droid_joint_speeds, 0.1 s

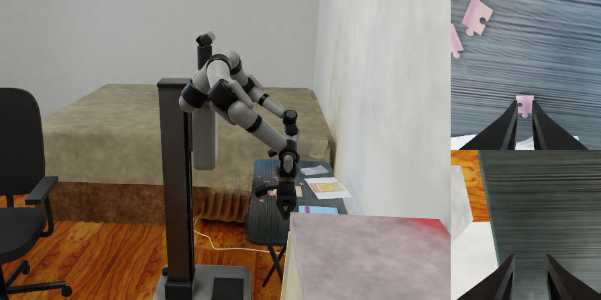R joints -51 74 -76 -95 -79 -46 -18, 346 -364 81, 1 0 -100, 5 100 0, 28. L joints -32 52 -54 -98 -64 -44 -55, 411 187 25, 1 0 -100, -9 100 0, 13. Torso joints 649. Base. Camera 208 -1732 822, -5 94 -34, 100 6 0

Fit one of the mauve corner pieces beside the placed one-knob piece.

[0.00, 0.00, 0.00, 0.00, 0.00, 0.00, 0.00, 0.70, 0.00, 0.00, -0.01, 0.00, 0.02, 0.00, -0.02, 0.94, 0.000, 0.000, 0.000, 0.00]
